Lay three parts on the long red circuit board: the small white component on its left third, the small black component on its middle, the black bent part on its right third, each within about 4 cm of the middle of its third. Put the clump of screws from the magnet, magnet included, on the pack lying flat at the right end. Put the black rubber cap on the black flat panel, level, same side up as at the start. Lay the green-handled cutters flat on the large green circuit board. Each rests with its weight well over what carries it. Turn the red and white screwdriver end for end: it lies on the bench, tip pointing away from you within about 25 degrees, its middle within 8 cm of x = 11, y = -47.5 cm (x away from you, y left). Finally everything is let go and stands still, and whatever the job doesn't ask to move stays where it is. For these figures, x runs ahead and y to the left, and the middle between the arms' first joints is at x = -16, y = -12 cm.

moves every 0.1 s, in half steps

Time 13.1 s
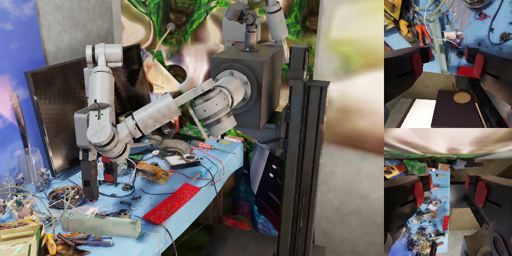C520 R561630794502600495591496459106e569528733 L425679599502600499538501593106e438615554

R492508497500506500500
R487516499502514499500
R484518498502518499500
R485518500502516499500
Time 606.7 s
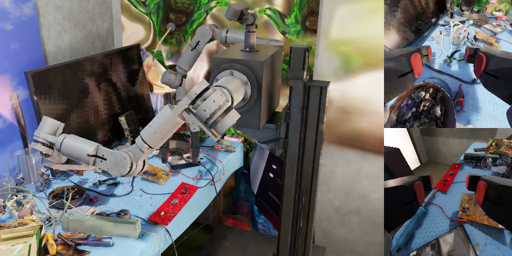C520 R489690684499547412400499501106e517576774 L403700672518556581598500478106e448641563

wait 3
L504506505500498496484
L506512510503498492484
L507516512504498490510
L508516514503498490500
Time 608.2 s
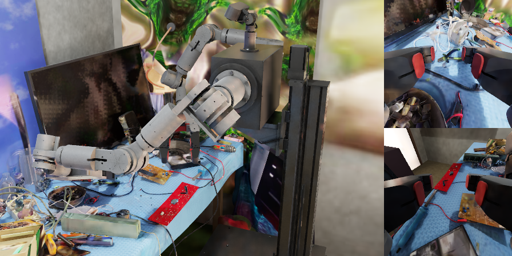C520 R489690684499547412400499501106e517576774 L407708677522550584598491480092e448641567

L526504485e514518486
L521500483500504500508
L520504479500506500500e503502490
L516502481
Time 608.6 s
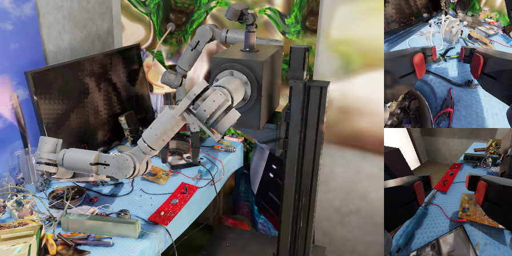C520 R489690684499547412400499501106e517576774 L413708673525549583597490476088e450644564

L515500479499504498510
L517502478499504498500
L518500480500504500506
L517500482
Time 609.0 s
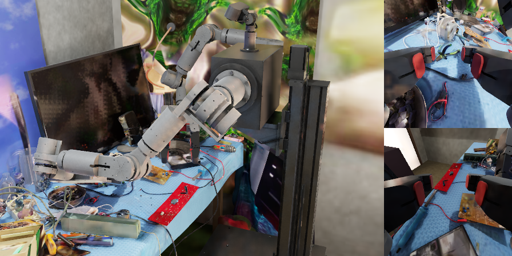C520 R489690684499547412400499501106e517576774 L416708669527550582596490474086e451644562

L513502488500504500500
L509502490500504500508e498496496
L507500486501504502500
L507500491
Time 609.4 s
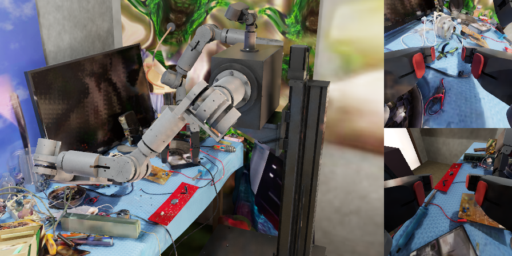C520 R489690684499547412400499501106e517576774 L418708667529550582595491471090e451644561

L498502501499500503500
L490502506500500504500
L488502507502500506500
L490504502
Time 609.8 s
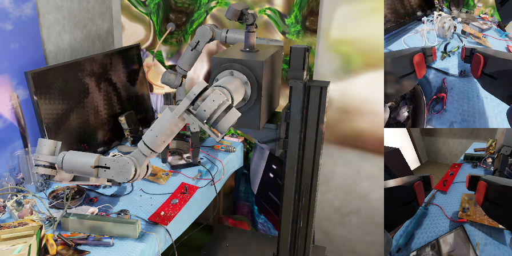C520 R489690684499547412400499501106e517576774 L416709667528550582596494471088e451644561

L491502504502502504500
L491502506
L491500506502500504500
L493502505
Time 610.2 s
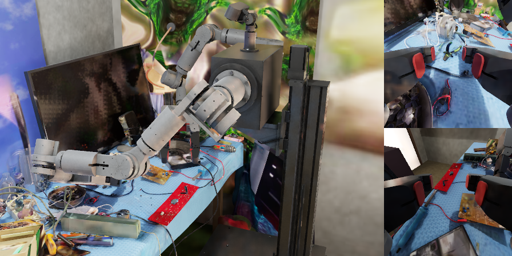C520 R489690684499547412400499501106e517576774 L415709668527550582596496471090e450643562

L494502502502500504500
L494500502
L496500502499500503506
L496500502
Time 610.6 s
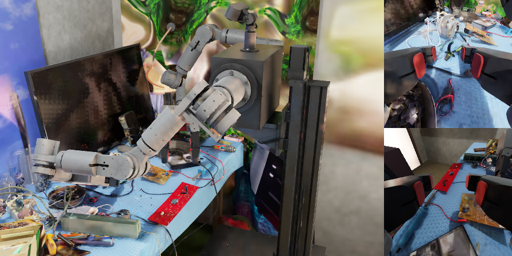C520 R489690684499547412400499501106e517576774 L414710668526550582596498471085e450643562

L497502503e494494507
L497502503501502502505
L496502502
L494502502501500502506
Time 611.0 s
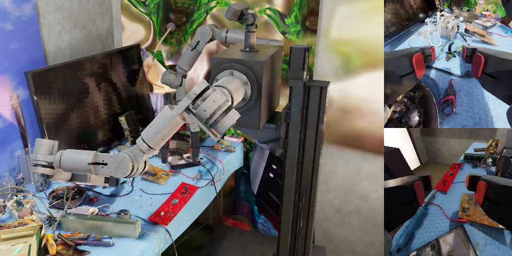C520 R489690684499547412400499501106e517576774 L413710669526550582595499470090e449642563

L494502502
hold
L500502500500500500505
L500504500
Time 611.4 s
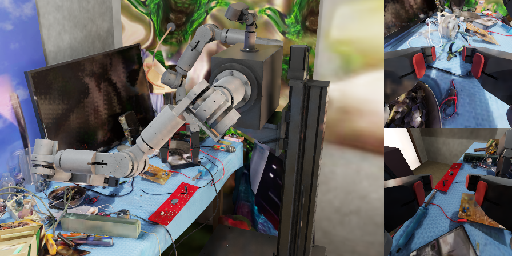C520 R489690684499547412400499501106e517576774 L412710669526550583595500470090e449642563

L500506500
L500506500
L500504500
hold
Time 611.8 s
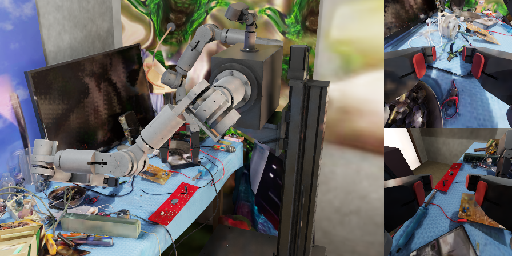C520 R489690684499547412400499501106e517576774 L412710669526550583595501470089e449642564

hold
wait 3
L504500498
L508500499500502500500
L508500499e495494504
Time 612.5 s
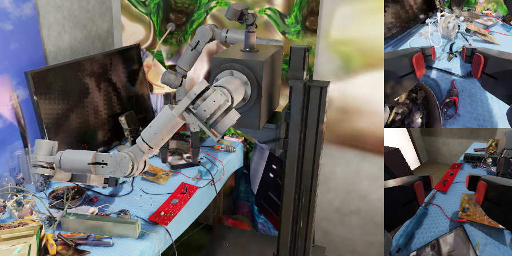C520 R489690684499547412400499501106e517576774 L412710670526550583595501469091e449642564

L506500500500504500500
L508500499e493492505
L507500497
L507502497
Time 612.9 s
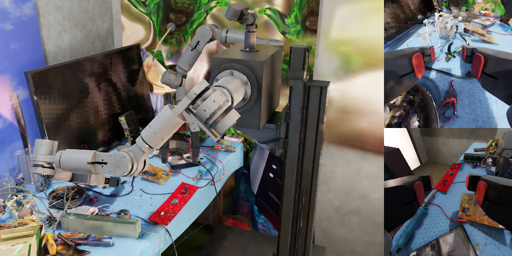C520 R489690684499547412400499501106e517576774 L414710670527550582595501468091e449642564

L506502500500502500500
L506502500e494492507
L506500498
L506500498499502498500
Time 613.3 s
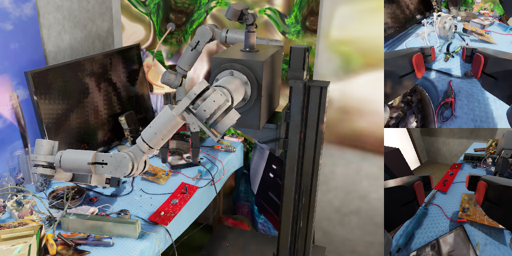C520 R489690684499547412400499501106e517576774 L415710670528550582594501467091e449642564

L506502500e492490507
L504502498
L504502498
L504504498
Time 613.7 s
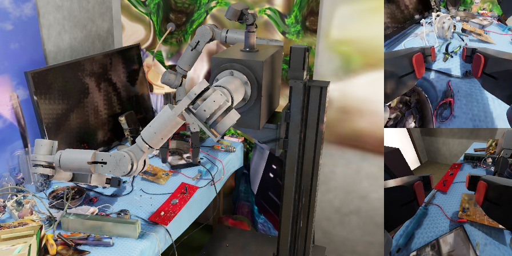C520 R489690684499547412400499501106e517576774 L416710669529550582594501466091e449641564

L506504498
L506502500500502500500
L506504500e500498504
L504502498
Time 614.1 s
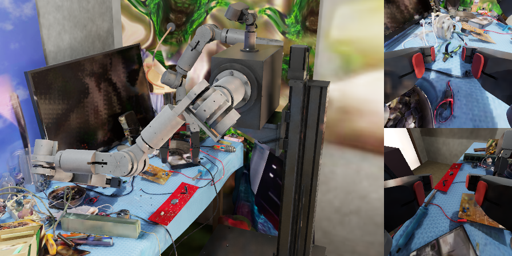C520 R489690684499547412400499501106e517576774 L416710669529550582594502465091e449642564

hold
hold
hold
hold
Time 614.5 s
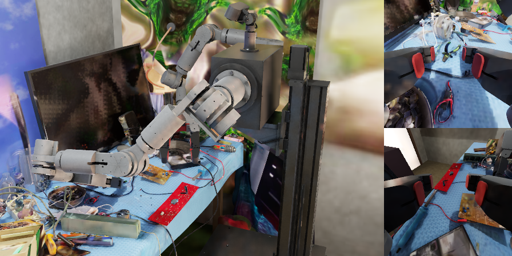C520 R489690684499547412400499501106e517576774 L416710669529550582594502465091e449642564

hold
hold
hold
hold
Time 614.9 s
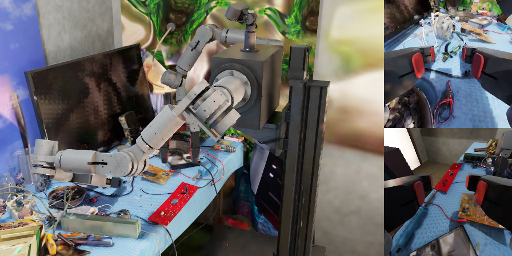C520 R489690684499547412400499501106e517576774 L416710669529550582594502465090e449642564

hold
hold
hold
hold
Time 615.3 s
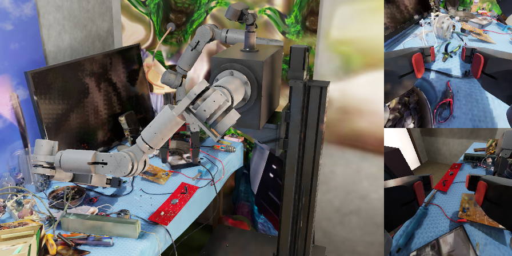C520 R489690684499547412400499501106e517576774 L416710669529550582594502465090e449642564

hold
hold
hold
hold
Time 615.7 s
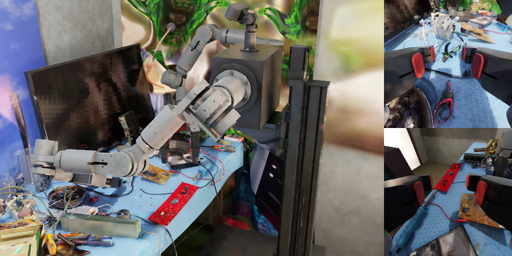C520 R489690684499547412400499501106e517576774 L416710669529550582594502465091e449642564

hold
hold
hold
hold
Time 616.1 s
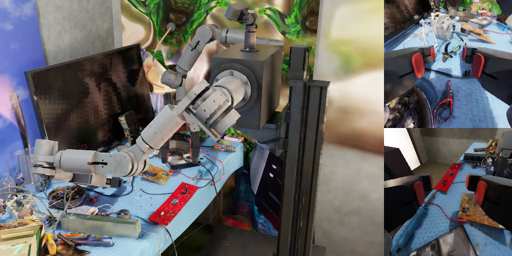C520 R489690684499547412400499501106e517576774 L416710669529550582594502465091e449642564

hold
hold
hold
hold
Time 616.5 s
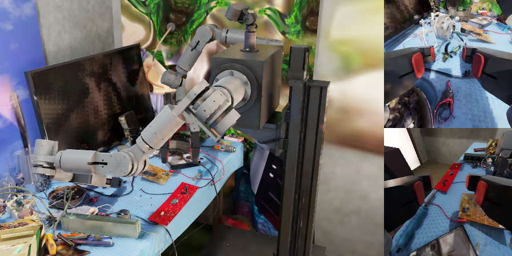C520 R489690684499547412400499501106e517576774 L416710669529550582594502465090e449642564

hold
hold
hold
hold
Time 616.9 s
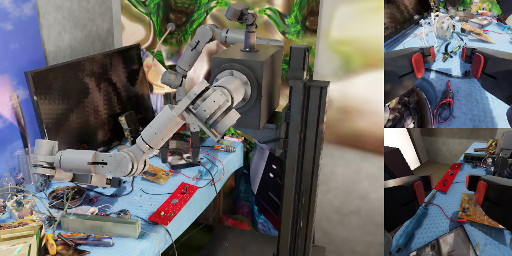C520 R489690684499547412400499501106e517576774 L416710669529550582594502465090e449642564

hold
hold
hold
hold
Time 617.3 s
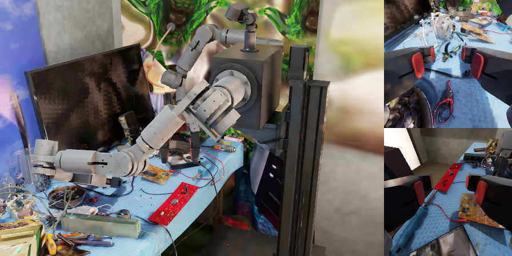C520 R489690684499547412400499501106e517576774 L416710669529550582594502465090e449642564

hold
hold
hold
hold
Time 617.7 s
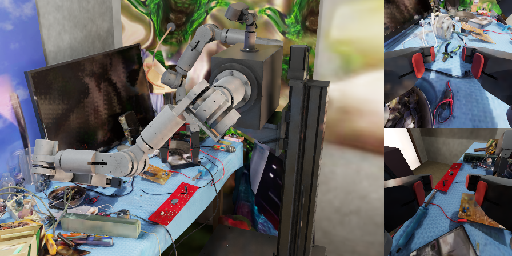C520 R489690684499547412400499501106e517576774 L416710669529550582594502465091e449642564

hold
hold
hold
hold
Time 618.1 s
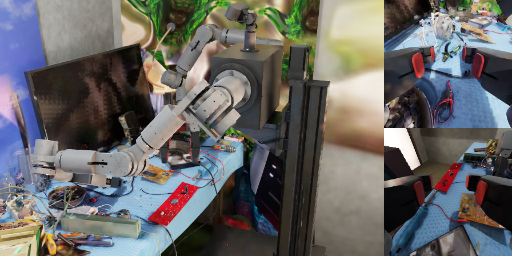C520 R489690684499547412400499501106e517576774 L416710669529550582594502465091e449642564

hold
hold
hold
hold
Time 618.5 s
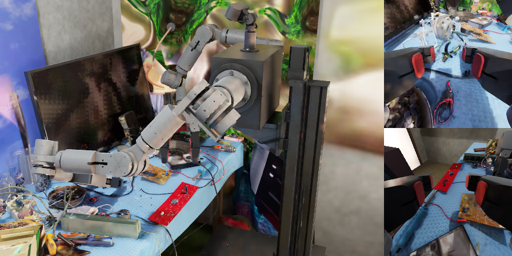C520 R489690684499547412400499501106e517576774 L416710669529550582594502465091e449642564

hold
hold
hold
hold
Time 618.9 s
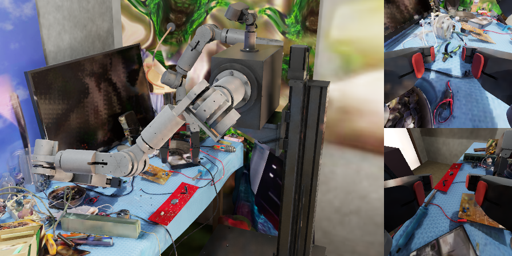C520 R489690684499547412400499501106e517576774 L416710669529550582594502465090e449642564

hold
hold
hold
hold
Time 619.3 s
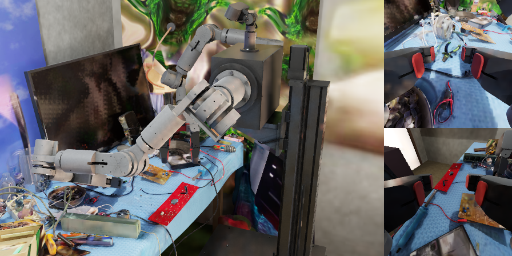C520 R489690684499547412400499501106e517576774 L416710669529550582594502465090e449642564

hold
hold
hold
hold
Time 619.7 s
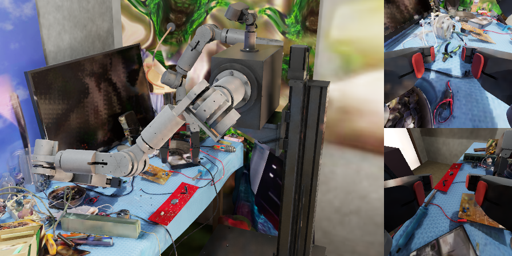C520 R489690684499547412400499501106e517576774 L416710669529550582594502465091e449642564

hold
hold
hold
hold
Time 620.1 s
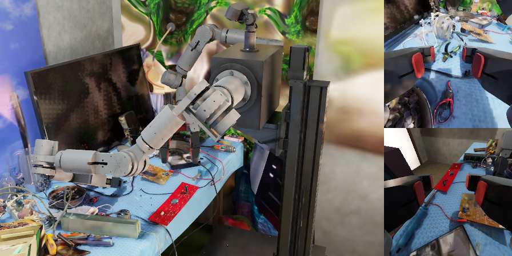C520 R489690684499547412400499501106e517576774 L416710669529550582594502465091e449642564

hold
hold
hold
hold
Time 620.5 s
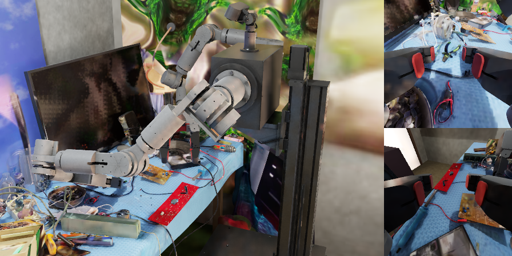C520 R489690684499547412400499501106e517576774 L416710669529550582594502465091e449642564

hold
hold
hold
hold
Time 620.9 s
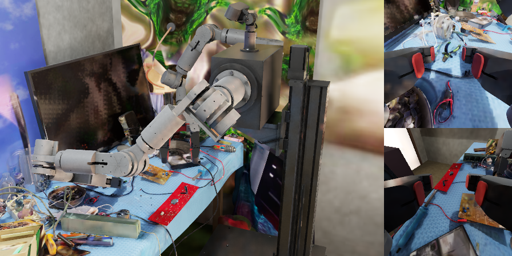C520 R489690684499547412400499501106e517576774 L416710669529550582594502465091e449642564

hold
hold
hold
hold
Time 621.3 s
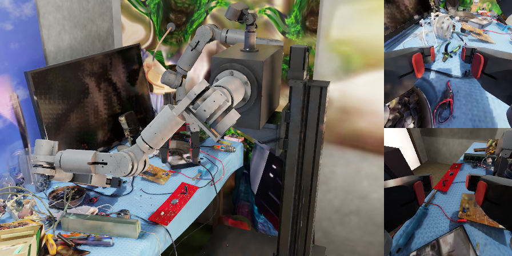C520 R489690684499547412400499501106e517576774 L416710669529550582594502465090e449642564

hold
L500502500500500500460
L500504500500500500460
L500502500500500500460
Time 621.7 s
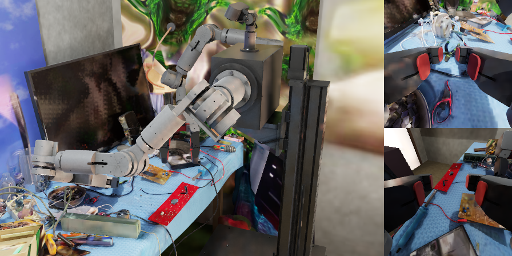C520 R489690684499547412400499501106e517576774 L417710669530550582594501465033e449642564

L500502500500500500460
L500504500500500500495
L500504500
L500504500
